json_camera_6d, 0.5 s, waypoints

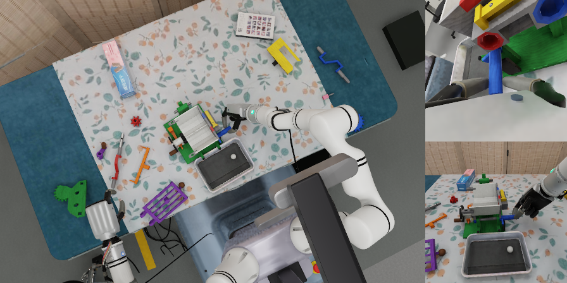R 52 -41 1333, -44 78 44, -42 -62 67, 15, tips -11 77 128, -9 117 134, -17 87 82, -34 86 77, -53 91 74. L -303 181 1188, 22 -48 85, -46 -82 -34, 30, tips -5 68 134, -4 122 141, 7 85 85, 25 87 81, 44 93 78. Camera 1385, 0 -11 -99
{"right": {"position": [0.052, -0.041, 1.333], "rotation": [-0.792, -0.112, -0.600, -0.418, -0.617, 0.667], "gripper": 0.015, "thumb": [-0.011, 0.077, 0.128], "index": [-0.009, 0.117, 0.134], "middle": [-0.017, 0.087, 0.082], "ring": [-0.034, 0.086, 0.077], "little": [-0.053, 0.091, 0.074]}, "left": {"position": [-0.303, 0.181, 1.188], "rotation": [-0.860, 0.318, 0.398, -0.462, -0.817, -0.345], "gripper": 0.030, "thumb": [-0.005, 0.068, 0.134], "index": [-0.004, 0.122, 0.141], "middle": [0.007, 0.085, 0.085], "ring": [0.025, 0.087, 0.081], "little": [0.044, 0.093, 0.078]}}

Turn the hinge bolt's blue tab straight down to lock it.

{"right": {"position": [0.053, -0.042, 1.332], "rotation": [-0.691, 0.033, -0.722, -0.489, -0.758, 0.432], "gripper": 0.000, "thumb": [-0.011, 0.077, 0.128], "index": [-0.009, 0.117, 0.134], "middle": [-0.017, 0.087, 0.082], "ring": [-0.034, 0.086, 0.077], "little": [-0.053, 0.091, 0.074]}, "left": {"position": [-0.303, 0.180, 1.188], "rotation": [-0.860, 0.318, 0.399, -0.462, -0.817, -0.346], "gripper": 0.035, "thumb": [-0.005, 0.069, 0.134], "index": [-0.004, 0.121, 0.141], "middle": [0.007, 0.085, 0.085], "ring": [0.025, 0.087, 0.081], "little": [0.044, 0.093, 0.078]}}
